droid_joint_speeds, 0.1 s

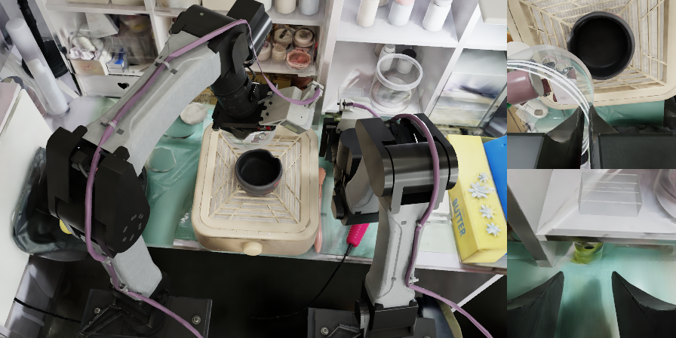R joints 12 114 26 75 10 2, 423 -142 39, 98 3 -21, 3 -100 1, 48. L joints -25 92 92 -79 17 75, 276 53 209, 5 -34 -94, -98 18 -11, 4. Camera -199 -4 863, 53 4 -85, 8 -100 0

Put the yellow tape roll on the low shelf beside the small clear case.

[-0.01, 0.18, 0.18, -0.01, -0.01, 0.00, 0.45, 0.00, 0.00, 0.00, 0.00, 0.00, 0.00, 1.00]
